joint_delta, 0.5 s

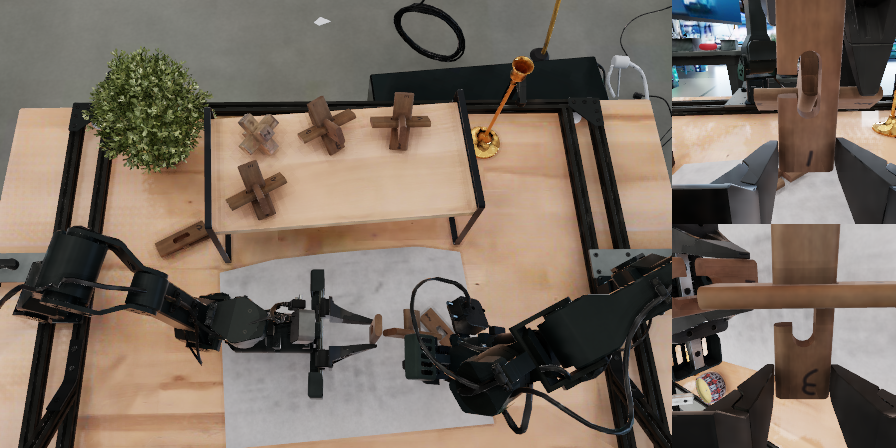R joints 27 86 58 -27 17 113, -121 -98 135, 4 61 -79, -1 -79 -61, 28. L joints -11 123 41 83 -10 1, -72 -32 116, -2 -100 1, -100 2 -1, 28. Camera -201 26 926, 35 -2 -94, -2 -100 1

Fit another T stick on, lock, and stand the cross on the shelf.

R494514512502500502472 L500500500500500500473
